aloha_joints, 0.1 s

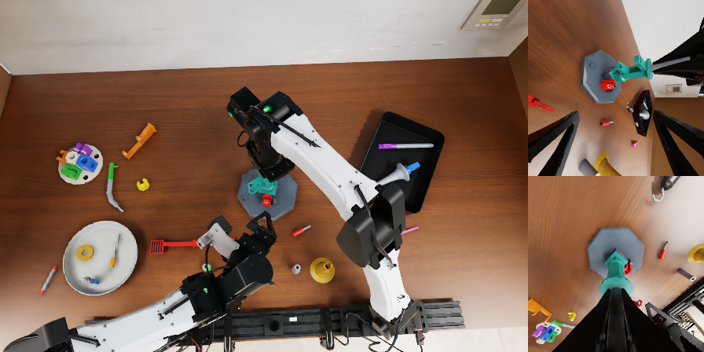R joints 37 125 122 -87 0 97, 336 4 158, 0 0 -100, -86 -50 0, 14. L joints -65 62 20 2 -39 -96, 210 40 121, 81 -30 -51, 33 -50 80, 94. Camera 30 31 903, 37 -2 -93, -5 -100 0
[-1.129, 1.074, 0.352, 0.035, -0.674, -1.670, 1.00, 0.647, 2.189, 2.127, -1.513, 0.004, 1.694, 0.15]

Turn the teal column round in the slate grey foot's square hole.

[-1.129, 1.074, 0.352, 0.035, -0.674, -1.670, 1.00, 0.646, 2.178, 2.100, -1.490, 0.001, 1.696, 0.00]
